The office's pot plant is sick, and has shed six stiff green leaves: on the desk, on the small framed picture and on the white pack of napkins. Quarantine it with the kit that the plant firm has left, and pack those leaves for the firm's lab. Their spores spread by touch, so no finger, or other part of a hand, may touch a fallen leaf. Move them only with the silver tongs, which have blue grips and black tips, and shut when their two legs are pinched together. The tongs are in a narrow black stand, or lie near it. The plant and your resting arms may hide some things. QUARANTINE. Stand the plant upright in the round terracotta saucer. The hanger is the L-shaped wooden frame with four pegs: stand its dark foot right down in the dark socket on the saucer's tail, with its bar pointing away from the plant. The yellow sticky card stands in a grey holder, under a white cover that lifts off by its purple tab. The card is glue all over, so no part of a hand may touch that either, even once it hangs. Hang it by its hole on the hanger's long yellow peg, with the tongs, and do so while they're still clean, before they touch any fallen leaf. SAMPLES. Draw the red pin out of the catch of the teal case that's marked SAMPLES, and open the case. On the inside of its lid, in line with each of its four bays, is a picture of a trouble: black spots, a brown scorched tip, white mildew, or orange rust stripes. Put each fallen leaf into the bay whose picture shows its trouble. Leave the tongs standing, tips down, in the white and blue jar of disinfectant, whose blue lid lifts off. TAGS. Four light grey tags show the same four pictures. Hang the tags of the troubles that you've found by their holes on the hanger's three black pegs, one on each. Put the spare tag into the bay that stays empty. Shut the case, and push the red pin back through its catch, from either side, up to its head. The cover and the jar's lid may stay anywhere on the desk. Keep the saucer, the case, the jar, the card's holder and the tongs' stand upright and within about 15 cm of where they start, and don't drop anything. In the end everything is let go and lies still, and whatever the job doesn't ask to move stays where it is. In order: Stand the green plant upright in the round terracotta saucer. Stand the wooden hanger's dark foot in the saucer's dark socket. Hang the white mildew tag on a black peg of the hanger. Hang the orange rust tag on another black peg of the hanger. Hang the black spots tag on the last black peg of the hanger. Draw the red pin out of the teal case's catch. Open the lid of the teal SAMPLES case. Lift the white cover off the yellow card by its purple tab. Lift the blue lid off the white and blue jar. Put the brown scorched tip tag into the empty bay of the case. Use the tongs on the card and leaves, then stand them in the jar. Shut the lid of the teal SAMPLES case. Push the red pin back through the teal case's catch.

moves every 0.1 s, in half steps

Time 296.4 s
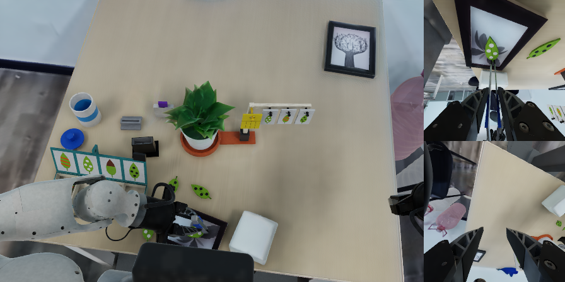C564 R602695311492594533402499478043e601599219 L494724301578562497507497600018e379648277

L500500500500500500491
L500500500500500500492
L500490500
L500480500
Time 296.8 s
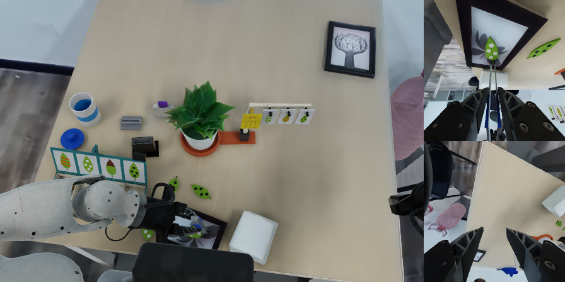C564 R602695311492594533402499478043e601599219 L494723301578562497507497600018e379647277

L500472502
L500472502
L502482502
L502492502
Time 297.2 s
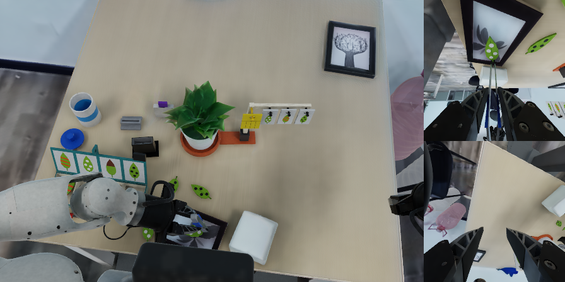C564 R602695311492594533402499478043e601599219 L494720301578562497507497600018e378646275

L500496502
L500496502
L500496502
L500496502
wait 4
L490496505
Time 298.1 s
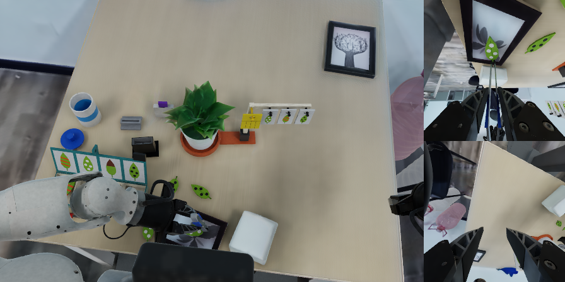C564 R602695311492594533402499478043e601599219 L494719301578562497507497600018e378645275

L479494508500498500490
L475492512500496500490
L475492512498496500490
L475492514500496498490
